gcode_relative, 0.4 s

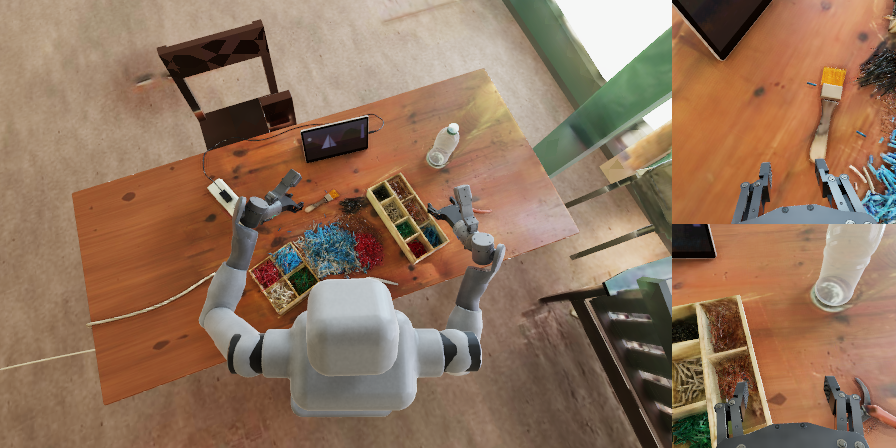R 465 -326 135, 78 21 -59, 27 -96 2, 72. L 502 169 79, 48 -39 -79, -63 -78 1, 43. Camera 17 36 1271, 31 -1 -95, -1 -100 0

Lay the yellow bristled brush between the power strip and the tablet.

T2 G91 G1 X13.0 Y-45.0 Z-8.4 A2.7 B3.4 C-6.6 S42.5
